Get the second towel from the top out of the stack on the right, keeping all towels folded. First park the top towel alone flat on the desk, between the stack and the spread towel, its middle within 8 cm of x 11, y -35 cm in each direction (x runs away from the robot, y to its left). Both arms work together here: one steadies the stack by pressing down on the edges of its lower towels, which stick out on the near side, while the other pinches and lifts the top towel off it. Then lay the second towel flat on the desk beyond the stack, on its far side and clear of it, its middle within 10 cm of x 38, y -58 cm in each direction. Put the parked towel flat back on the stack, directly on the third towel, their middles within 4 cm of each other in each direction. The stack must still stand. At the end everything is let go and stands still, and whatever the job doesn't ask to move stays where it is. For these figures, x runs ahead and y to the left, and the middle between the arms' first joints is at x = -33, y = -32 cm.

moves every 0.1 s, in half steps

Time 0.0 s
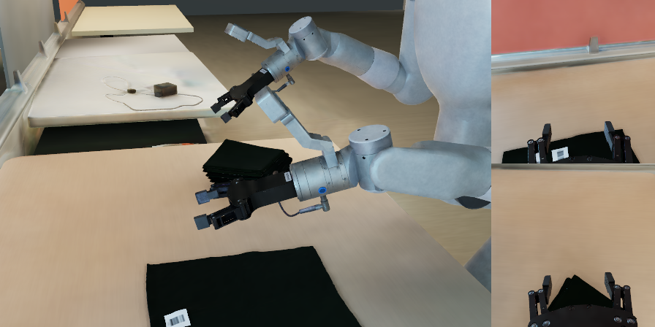C522 R485589544423558473468501595071e603580592 L483589429404527495495500600071e624584443

R503504499501500496465 L510500517488508496479
R505506496502500490464 L520500531474518492479
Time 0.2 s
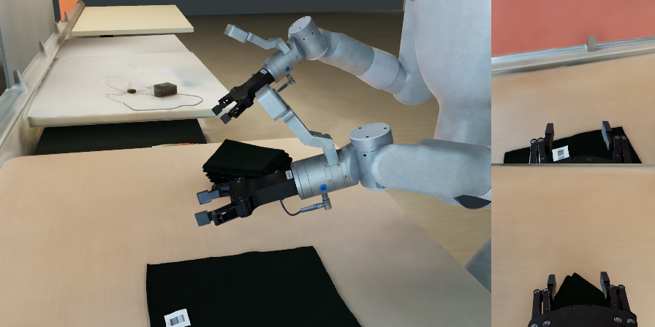C522 R485590544425560474468501595051e603581591 L484589431404529497499506600058e625584441

R505504493501500488476 L526502540468522490486
R503502492500502490494 L528502541470522491500
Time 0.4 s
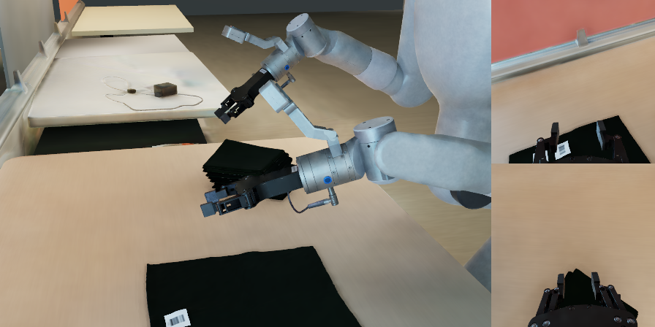C522 R486591543427563474468502595036e601581590 L487589435405532501507517598050e627582437

R503506495501502488500e470490523 L528504544472524491500
R503506492501500488500e460478548 L528504544470524491500
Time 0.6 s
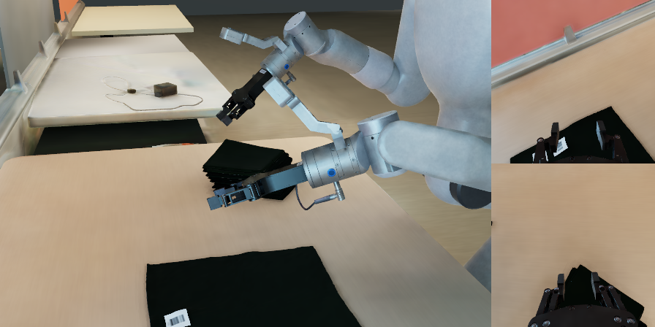C522 R487592542430567474469505595036e598580592 L490589439407535505516527595050e629581432

R499504504505500489500 L526504543469524493500
R501504503504500491500 L525504544471524492500
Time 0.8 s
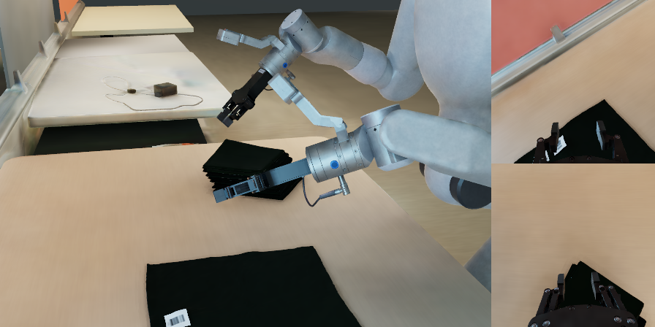C522 R487593542433570475469505595036e594578596 L492590444408539509524537590050e630579427

R500504500504500491500 L526504543473526493500
R504506498504500488500e465480529 L525502544472526495500
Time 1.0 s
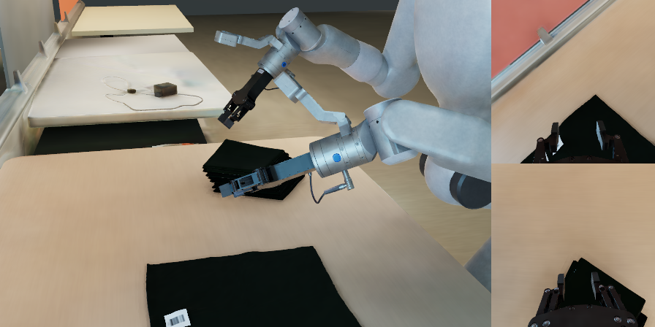C522 R488594541437573475469506595036e591577598 L495590448410542514533544583050e630576422

R501504498502500490500 L524504543471526497500
R499504502504500491500 L522502545472528498500
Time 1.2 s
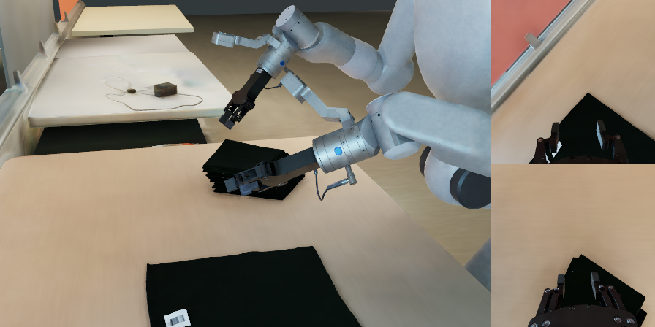C522 R489594541440576476470507595036e588575599 L498591453412545518542552575050e630574418

R502506497502500490500e470484516 L524502543472528498500
R501504498502500490500e468482514 L524504543472528498500
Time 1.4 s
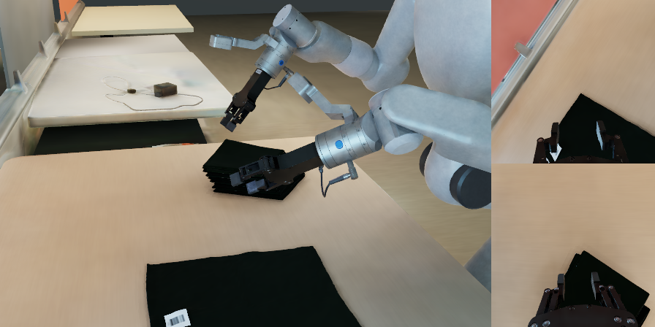C522 R489595541443579476470508595036e585574600 L500592457415548522549559564050e629571414

R502504501502502490500 L521504544474528499500
R501506498502502490500 L521504544476528500500
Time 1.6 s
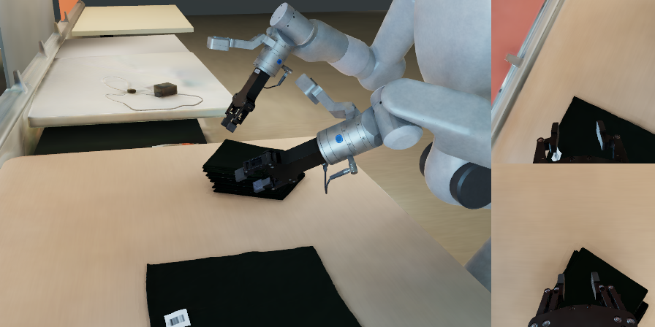C522 R490596541446581477471508595036e583573601 L502592462417550526555564554050e628568411

R502504494501504491500e473480518 L521504544476530500500
R501502496501510496500e473474528 L521504544476530500500
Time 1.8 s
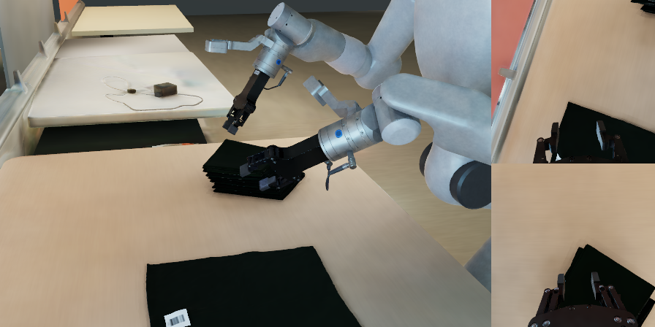C522 R491597539449583477472510596036e581572601 L504593465420552529560567545050e626567409

R498502506506512499500 L519502543474530502500
R500502500504510498500 L520504545476530503500
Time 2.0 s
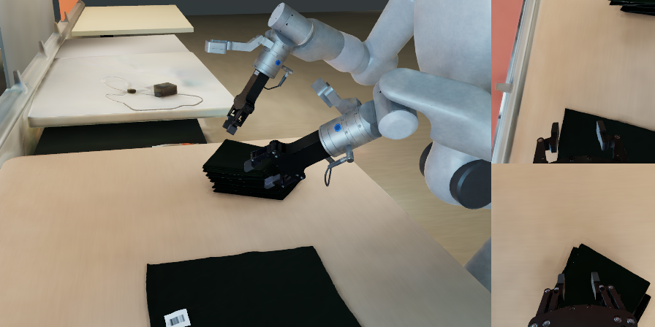C522 R490597541448584482478507597036e579570603 L507593471424555534564572528050e623564406

R502502494501510498500e481482514 L520504545478530504500
R502502494499512497500e478476521 L520506545478530504500
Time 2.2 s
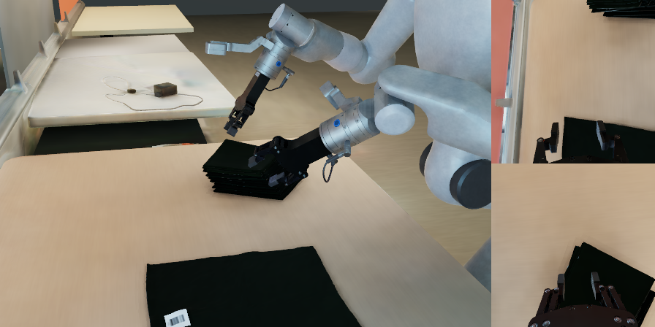C522 R491597539448584483481508598036e578570603 L508594474426556537565574519050e622563405

R501500503503512499500 L518506544478532504500
R499500502503512499500 L518504544479532505500
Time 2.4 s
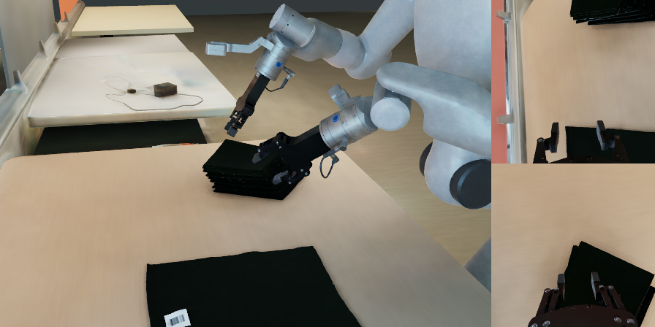C522 R491598539449585486487508599036e574566606 L511595481430559541565576502050e618561404

R502502501504510498500e455436544 L516506543479532505500
R495498507506510499500e451432539 L516508543479532505500
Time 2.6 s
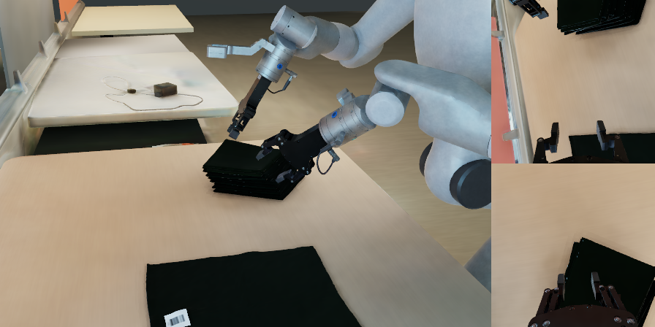C522 R492599539450586489491507599036e570560610 L513596485434561545563577488050e615561403

R493496507504512501500 L514506544481532506500
R495496504503512499500 L514506546483532507500
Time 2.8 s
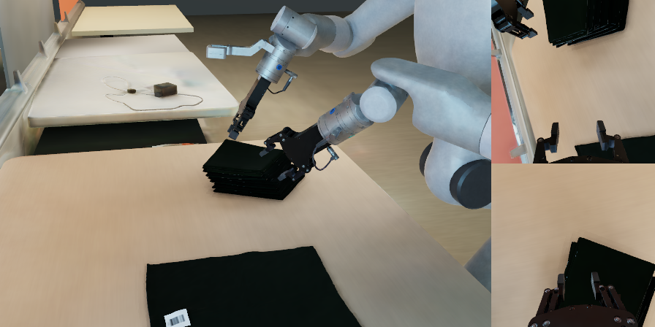C522 R492599539450586492496507600036e566554612 L514596490438562548559577476050e612560404

R496498502503512499500 L514508546483532507500
R494496505503512499500 L517510546483532507500
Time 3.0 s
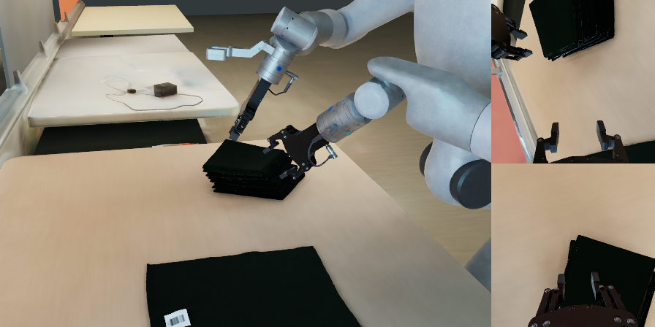C522 R493600539451587494500506600036e562549613 L516597494443564551553577464050e609560404

R495494504503512499500 L514510546484534509500
R493494503503512499500 L512510545486534510500
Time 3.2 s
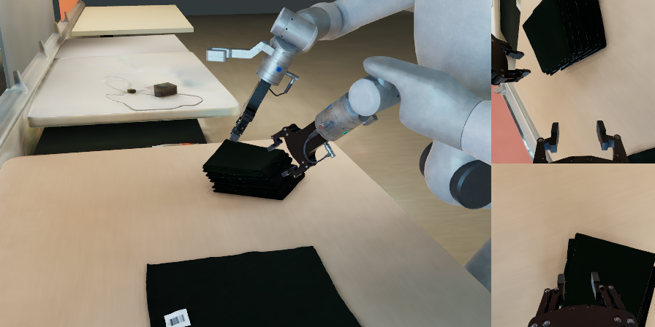C522 R493601539452588497505506600036e558544614 L518598499447565555545576453050e606560405

R493494503504512501500 L511512544486532510500
R493494503502512501500 L512514545486532510500
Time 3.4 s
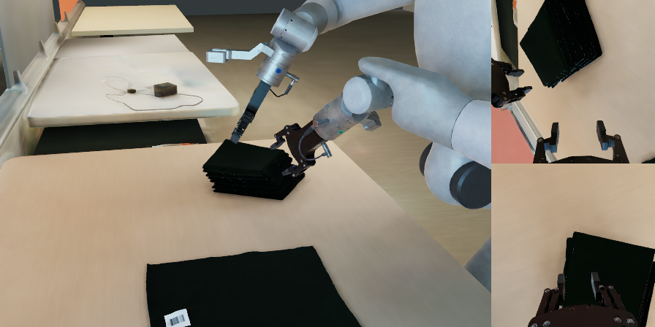C522 R494601538452588499508505600036e555540613 L519599503450566557539575447050e604560406

R492492502502510501500 L512514545488534511500
R494498501503512499500e469456488 L511514544488534511500
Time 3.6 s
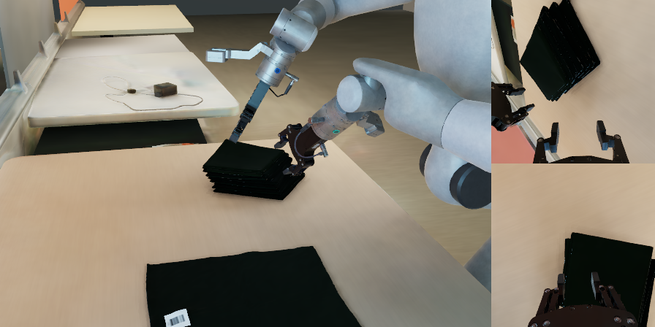C522 R494601539453588503513504599036e552536612 L521601508456567560526573437050e600560408

R496498499503512499500 L511514544489534512500
R493494495502510501500 L510514546489534512500
